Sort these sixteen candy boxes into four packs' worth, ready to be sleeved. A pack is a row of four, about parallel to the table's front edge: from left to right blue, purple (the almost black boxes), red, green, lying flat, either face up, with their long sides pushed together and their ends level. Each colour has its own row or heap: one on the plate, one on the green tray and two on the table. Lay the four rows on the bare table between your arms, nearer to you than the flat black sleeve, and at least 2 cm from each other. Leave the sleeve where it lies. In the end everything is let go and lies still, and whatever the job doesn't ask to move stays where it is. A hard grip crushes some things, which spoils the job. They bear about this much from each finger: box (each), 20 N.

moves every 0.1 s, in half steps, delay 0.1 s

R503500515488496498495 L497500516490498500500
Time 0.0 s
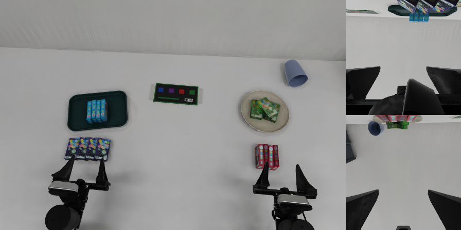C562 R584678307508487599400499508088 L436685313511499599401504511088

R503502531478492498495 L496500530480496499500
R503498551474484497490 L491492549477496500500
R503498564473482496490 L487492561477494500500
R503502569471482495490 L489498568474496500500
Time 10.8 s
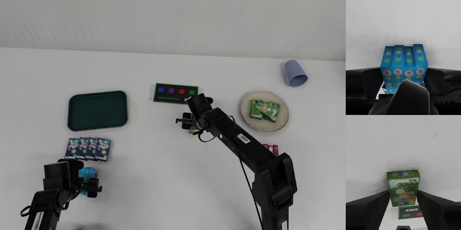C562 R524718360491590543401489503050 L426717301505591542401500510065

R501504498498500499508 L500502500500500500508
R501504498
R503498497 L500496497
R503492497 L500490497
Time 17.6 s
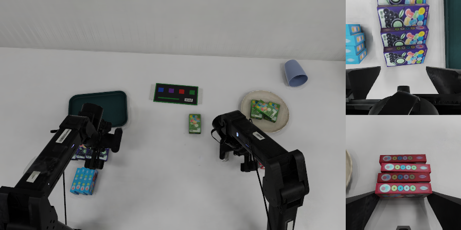C562 R582716325570571490485500401081 L440711329505599511509489599087

R484480500500498513495
R476472498501498524495
R456470510502498532505
R441478525502498532500
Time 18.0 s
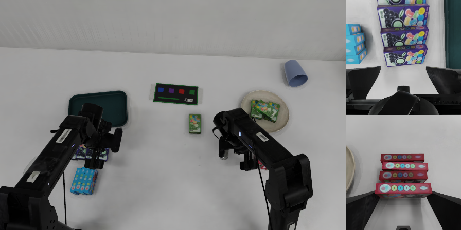C562 R578712326560579491485500401081 L440711328505599511509489599087

R432488530501496537500
R426496528501494540500
R426498528502496542500
R425500532502496542500
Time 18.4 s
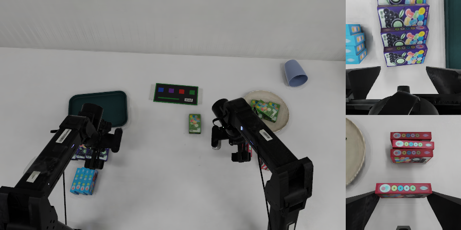C562 R565709332539592494487499401081 L440711328505599511509489599087

R424502534503496544500
R424502534503496544500
R424502537503496544500
R424502537505496542500
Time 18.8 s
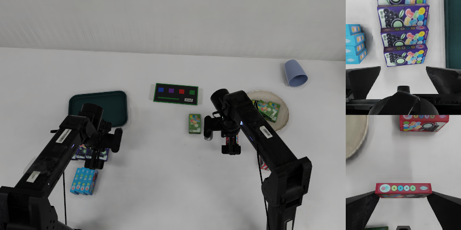C562 R552708338513599496489498401081 L440711328505599511509489599087

R423502538505496545500
R422502540505496545500
R422504540506496546500
R421504537506496546500
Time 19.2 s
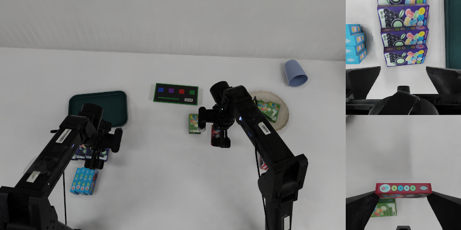C562 R539709344487599498492497400081 L440711328505599511509489599087

R420502541506496546500
R420500541506496546500
R420502541506496546500
R420502541506496546500
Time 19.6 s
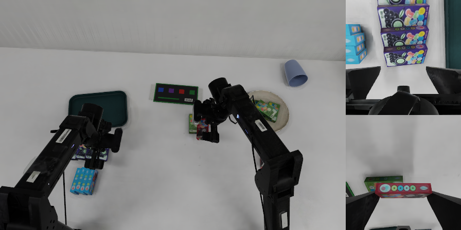C562 R526709350461592500494498400081 L440711328505599511509489599087

R448500530505498532500
R453500526505500529500
R452500528505500529500
R447504527505498529500
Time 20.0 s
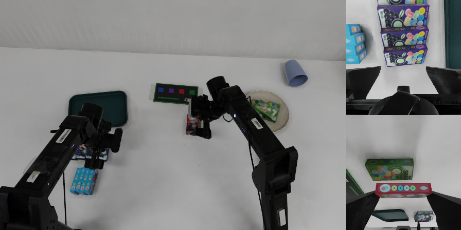C562 R517710355444583502495499400081 L440711328505599511509489599087

R463504517502498520500
R467500515502498517500
R469502513503498515500
R467502515503498515500
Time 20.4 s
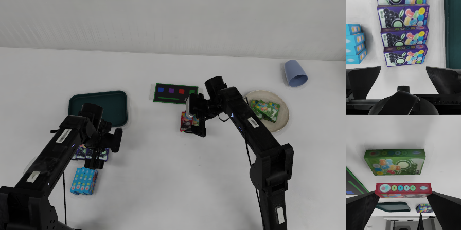C562 R512711357437578502496499400081 L440711328505599511509489599087

R470502512502498514500
R473502511503500513500
R474500510503500513500
R473500511503498513500
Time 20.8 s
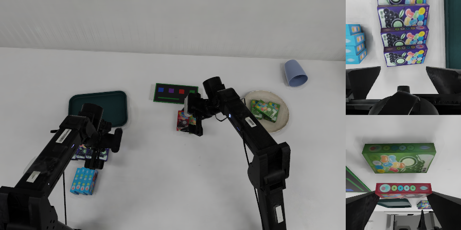C562 R509711359433574503495500400081 L440711328505599511509489599087

R474502510501498511500
R481502508501498508500
R486498504502498507500
R489496504503498505500
